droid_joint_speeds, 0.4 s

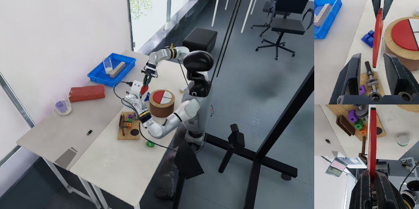R joints -107 -60 75 2 -111 -42 -53, 303 -5 226, 8 68 -73, -100 6 -5, 5. L joints -54 63 -13 -6 -39 37 -71, 304 84 233, 22 -86 -46, -97 -15 -19, 26. Camera -102 813 966, 26 -66 -70, -93 -38 1

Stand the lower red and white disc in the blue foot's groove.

[-0.34, 0.20, 0.63, 0.18, 0.00, 0.49, -0.07, 1.00, -0.01, 0.06, -0.07, 0.01, -0.07, -0.05, 0.04, 0.68]
